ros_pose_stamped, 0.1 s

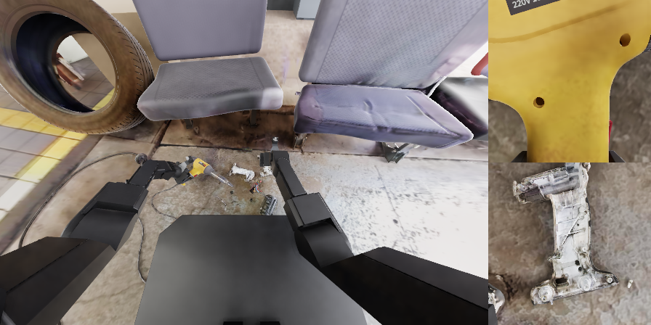R 591 -125 144, 43 -1 -90, -3 -100 0, 86. L 539 316 79, 28 -34 -90, -78 -63 0, 43. Base. Camera 217 23 766, 51 -1 -86, 0 -100 1
right_pose: {position: {x: 0.5911, y: -0.1249, z: 0.1442}, orientation: {x: 0.975, y: -0.015, z: 0.222, w: 0.003}}
right_gripper: {position: 0.0859}
left_pose: {position: {x: 0.5392, y: 0.3157, z: 0.0792}, orientation: {x: 0.879, y: -0.421, z: 0.202, w: 0.094}}
left_gripper: {position: 0.0427}
base: {forward: 0.0000, left: 0.0000, turn_left: 0.000}

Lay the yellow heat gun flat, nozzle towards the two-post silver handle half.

right_pose: {position: {x: 0.5911, y: -0.1249, z: 0.1442}, orientation: {x: 0.975, y: -0.015, z: 0.223, w: 0.003}}
left_pose: {position: {x: 0.5522, y: 0.3029, z: 0.0782}, orientation: {x: 0.907, y: -0.358, z: 0.209, w: 0.078}}
left_gripper: {position: 0.0199}
base: {forward: 0.0000, left: 0.0000, turn_left: -0.001}
